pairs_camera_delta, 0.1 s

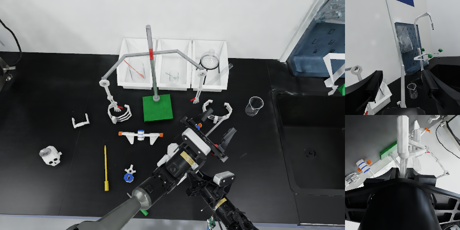R 65 181 730, -56 -59 58, -71 -1 -70, 8. L 134 20 630, 71 -69 13, 70 70 -13, 66. Camera 839, 0 -47 -88

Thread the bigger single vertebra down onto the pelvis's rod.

R: position x=+0 y=+0 z=+0 grip=-8 | L: rotation rx=-0.1 ry=+0.0 rz=+0.0 grip=-1
